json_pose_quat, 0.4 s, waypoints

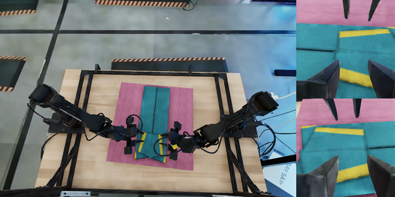R -116 -45 156, 16 80 -57, 98 -18 2, 33. L -104 58 155, 2 -81 -58, -100 -1 -3, 33. Camera -304 27 1034, 43 0 -90, 2 -100 0
{"right": {"position": [-0.116, -0.045, 0.156], "rotation": [0.290, -0.678, -0.572, -0.359], "gripper": 0.033}, "left": {"position": [-0.104, 0.058, 0.155], "rotation": [0.315, 0.626, -0.631, 0.333], "gripper": 0.033}}

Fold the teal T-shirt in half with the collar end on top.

{"right": {"position": [-0.139, -0.048, 0.154], "rotation": [0.285, -0.693, -0.546, -0.375], "gripper": 0.034}, "left": {"position": [-0.127, 0.067, 0.154], "rotation": [0.313, 0.636, -0.613, 0.351], "gripper": 0.034}}
